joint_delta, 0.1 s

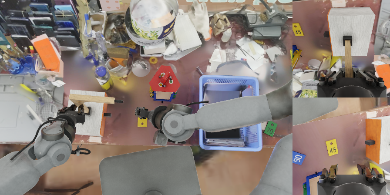R joints 28 48 -89 123 -20 -26 -46, 392 -14 143, 36 28 -89, 31 86 40, 53. L joints -35 -18 90 -130 70 -22 45, 442 210 224, 56 -15 -82, 26 96 0, 18. Camera 177 11 1228, 24 -4 -97, -18 -98 0

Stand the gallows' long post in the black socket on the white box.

R500500500500500500500501 L507498504504510508496482
